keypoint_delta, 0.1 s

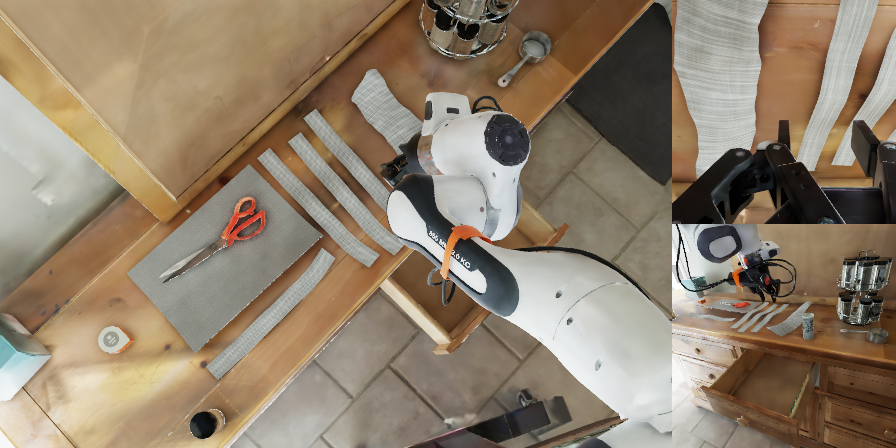R 112 1048 378, -33 91 25, -67 -4 -74, 46. Camera 1160, 0 97 24, 100 0 0

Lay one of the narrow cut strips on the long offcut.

R432521532557517462543519464
